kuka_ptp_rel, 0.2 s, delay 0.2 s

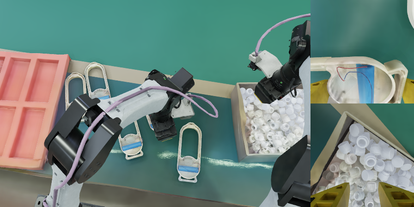R joints -6 118 108 -74 -4 -52, 419 -263 142, 11 7 -99, 72 -70 3, 32. L joints -33 119 81 -52 0 29, 316 24 19, 0 0 -100, -88 -47 0, 76. Camera 53 -6 823, 37 7 -93, 17 -98 0

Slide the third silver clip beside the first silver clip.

R: PTP_REL {A1 -0.05, A2 -0.03, A3 -0.03, A4 -0.11, A5 -0.16, A6 -0.33}
R: GRIP(31.2)
L: PTP_REL {A1 -2.50, A2 -4.35, A3 -5.04, A4 0.62, A5 0.16, A6 1.51}
L: GRIP(70.9)
